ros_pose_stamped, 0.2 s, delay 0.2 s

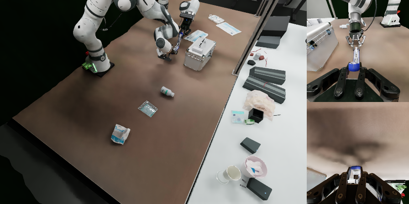R 414 -35 15, -2 73 -68, -100 -2 1, 34. L 411 126 88, 1 -82 -57, -100 2 -5, 31. Camera 860 -1137 868, -29 50 -81, 86 51 1
right_pose: {position: {x: 0.4138, y: -0.0347, z: 0.0149}, orientation: {x: -0.654, y: 0.642, z: 0.287, w: 0.278}}
right_gripper: {position: 0.0344}
left_pose: {position: {x: 0.4108, y: 0.1263, z: 0.0876}, orientation: {x: 0.613, y: -0.641, z: 0.337, w: 0.315}}
left_gripper: {position: 0.0315}

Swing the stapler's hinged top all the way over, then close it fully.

right_pose: {position: {x: 0.4163, y: -0.0390, z: 0.0156}, orientation: {x: -0.651, y: 0.645, z: 0.286, w: 0.280}}
right_gripper: {position: 0.0000}
left_pose: {position: {x: 0.4149, y: 0.1549, z: 0.0423}, orientation: {x: 0.625, y: -0.629, z: 0.326, w: 0.329}}
left_gripper: {position: 0.0003}
